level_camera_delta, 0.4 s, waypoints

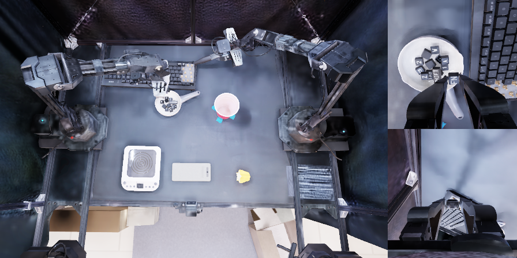R 97 916 569, -63 77 11, 26 35 -90, 23. L -128 920 409, -2 100 0, 4 0 100, 14. Camera 1004, -1 97 25, 100 1 0

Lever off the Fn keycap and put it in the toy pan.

R500500500500500500477 L473543456500501501486
